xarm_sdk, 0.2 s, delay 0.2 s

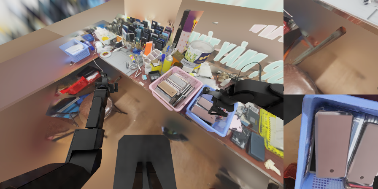R 391 -368 203, 2 0 -100, 84 -54 2, 88. L 606 270 131, 84 9 -54, 3 -99 -11, 99. Base. Camera 218 24 639, 50 0 -87, -1 -100 0
right.set_servo_cartesian([391.3, -368.0, 202.9, 179.1, -0.5, 57.3])
right.set_gripper_position(751)
left.set_servo_cartesian([606.3, 269.5, 131.1, -168.1, -56.8, -8.1])
left.set_gripper_position(844)
base.move(0.0, 0.0, 0.0)

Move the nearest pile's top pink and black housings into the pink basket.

right.set_servo_cartesian([383.2, -380.8, 150.9, 179.8, 0.8, 56.4])
right.set_gripper_position(643)
base.move(-0.2, 0.1, 0.0)
